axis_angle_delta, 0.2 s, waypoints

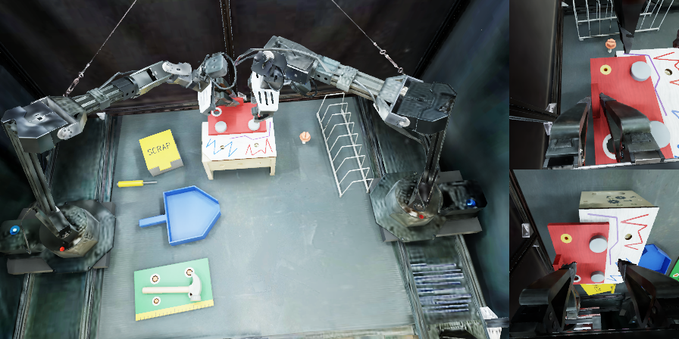R 248 -57 210, -1 16 -99, -100 0 1, 55. L 321 -3 165, -1 -78 -62, -100 2 0, 10. Camera -287 -20 983, 42 -2 -91, -9 -100 -2

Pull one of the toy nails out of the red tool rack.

right position: -0.4 0.8 0.2; rotation: 0.73 -0.34 0.59 1.2; gripper: 5.5
left rotation: 0.40 -0.50 0.77 0.1; gripper: 0.0
